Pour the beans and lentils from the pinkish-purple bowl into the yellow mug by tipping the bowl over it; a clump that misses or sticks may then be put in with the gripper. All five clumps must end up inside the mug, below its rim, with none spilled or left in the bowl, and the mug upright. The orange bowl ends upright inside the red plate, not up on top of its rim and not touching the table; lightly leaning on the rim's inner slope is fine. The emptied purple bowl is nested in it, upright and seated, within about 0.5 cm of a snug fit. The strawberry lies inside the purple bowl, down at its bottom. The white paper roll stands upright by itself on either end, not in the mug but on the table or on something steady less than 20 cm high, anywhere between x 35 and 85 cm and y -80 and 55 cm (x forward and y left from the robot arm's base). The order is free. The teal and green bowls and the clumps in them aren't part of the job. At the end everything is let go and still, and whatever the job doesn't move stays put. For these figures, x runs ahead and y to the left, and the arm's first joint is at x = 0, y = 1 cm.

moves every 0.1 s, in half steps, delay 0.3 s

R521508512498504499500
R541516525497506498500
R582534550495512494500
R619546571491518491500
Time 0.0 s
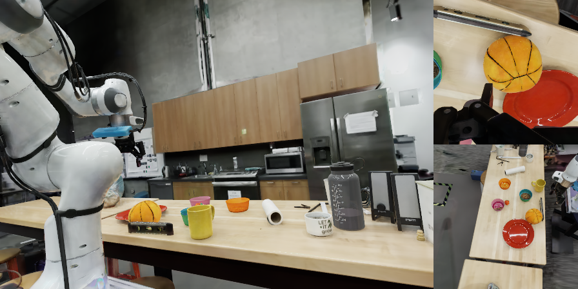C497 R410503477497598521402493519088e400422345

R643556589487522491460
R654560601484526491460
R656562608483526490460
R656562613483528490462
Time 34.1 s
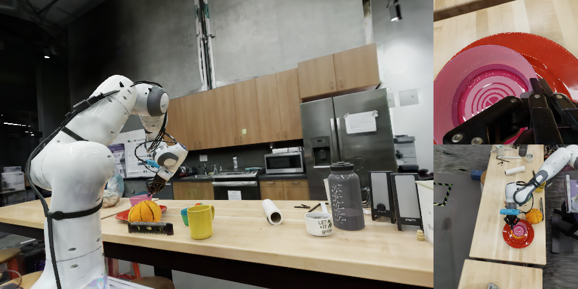C497 R400546558433571523555526580003e437442439

R498516526
R500510524
R499508522502498501521
R498506513500498500521
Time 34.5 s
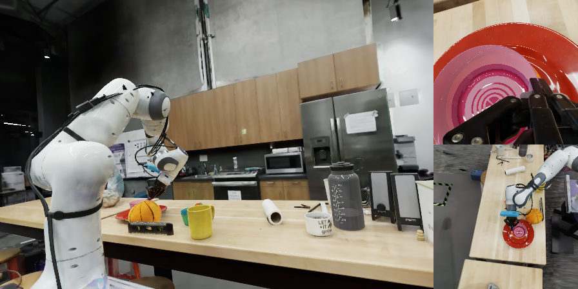C497 R400552558433571523555527579003e438445441

R498504506500498500520
R500502500500498500511
R502500494
R503500492
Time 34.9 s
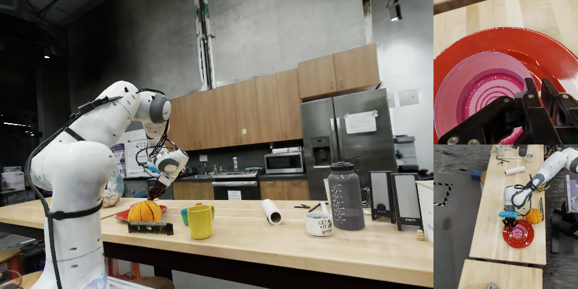C497 R400552560433570523555526580013e438447443

R501498491
R500498493
R500498493
R500498493
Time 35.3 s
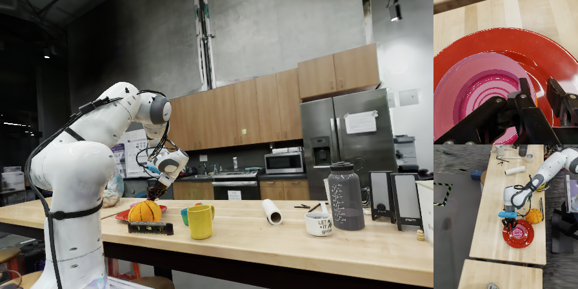C497 R400553561433570524554525580024e438448444

R502498494
R502498494
R501498496
R501498496
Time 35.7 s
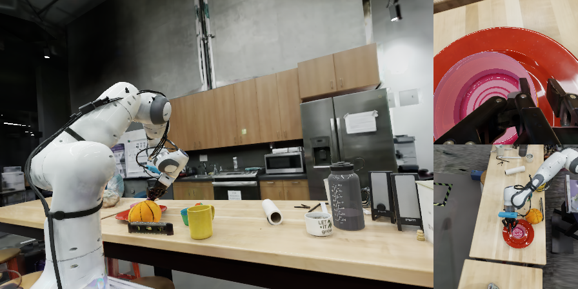C497 R400553561433570523554526580024e438448444

R498498496
R498498496
R498498496
R498498496
R498498496
R498498496
R500498497
R498498499
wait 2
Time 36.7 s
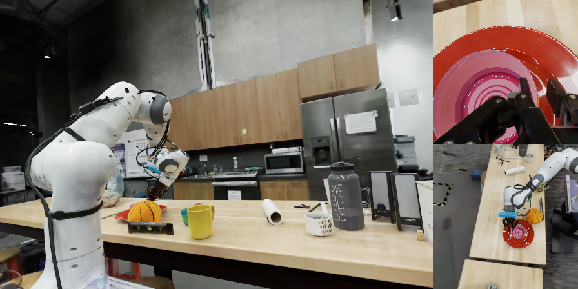C497 R400553561433570523554526580024e438447443

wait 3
R506476505
R513452507
R533410506496494495500
R551374505494490491500
R587390489492478474540
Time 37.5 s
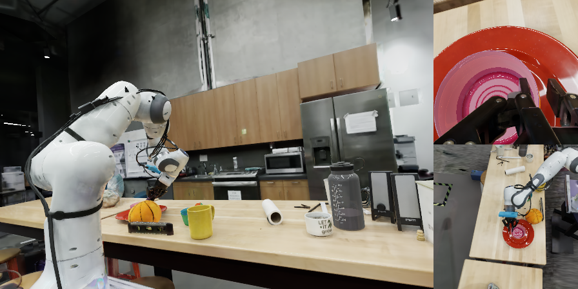C497 R400552560433570523554526580024e438446443

R618420474491468461540
R643474460490462453540
R653512455489460450536
R656538455493456448527
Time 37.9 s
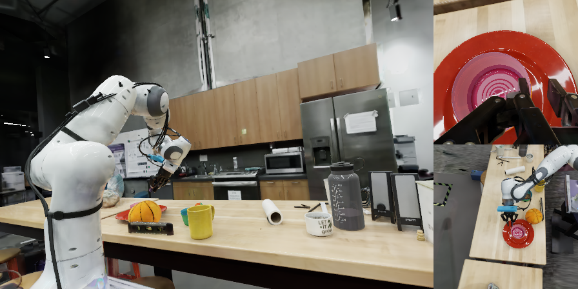C497 R406539560434573518549523584025e437442439

R654546458499452447519
R647546461503448448510
R640540463506448447500
R640532460509448447500
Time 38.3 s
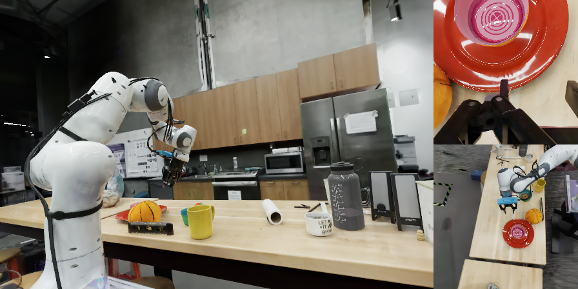C497 R432537550456590502535515593064e437439436

R641528459513448448500
R617520464513458458500
R593514466512466467500
R553506482508478479500
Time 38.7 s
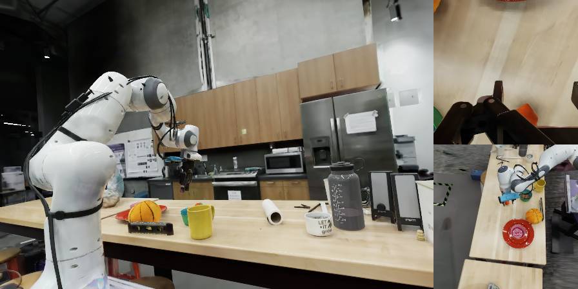C497 R456544542482598495513507599070e437439436

R522500494507486487500
R505496504505492494500
R499496509505494496500
R499498512505494496500
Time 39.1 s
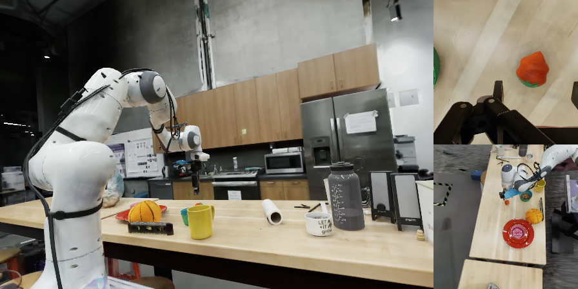C497 R470547537497600497500503600070e437436433

R499498512505496496500
R497500510
R498500506
R499500504
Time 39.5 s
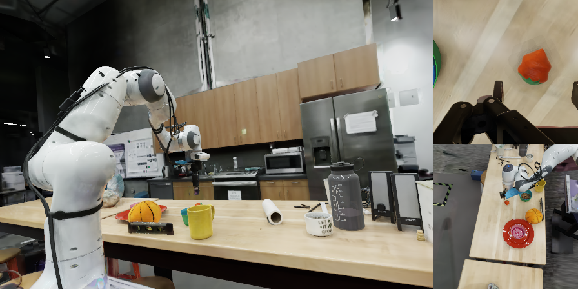C497 R470546536498600498497502600070e437435432

hold
hold
hold
hold
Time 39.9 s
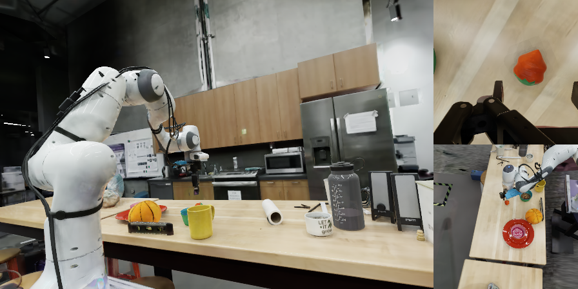C497 R470546538500600500496500600070e436435432

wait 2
R499516502
R500534503
R501564506
R501590508
R502598511
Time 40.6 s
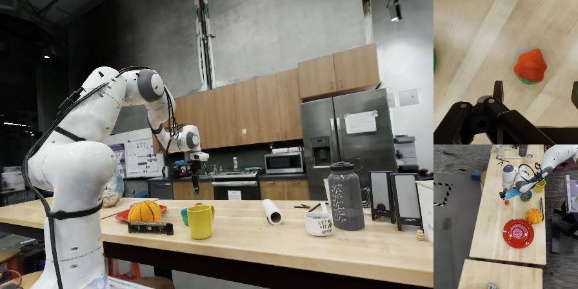C497 R470547537500600500496500600070e436435432

R501598513
R501584513
R502570511
R502546511
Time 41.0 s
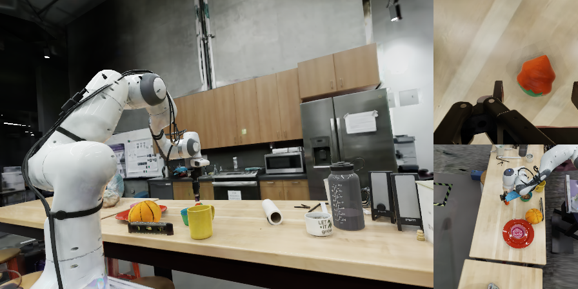C497 R470556537500600500496500600070e437438435

R502526511
R502514511500502500460
R503508512500502500460
R503508512500502500460
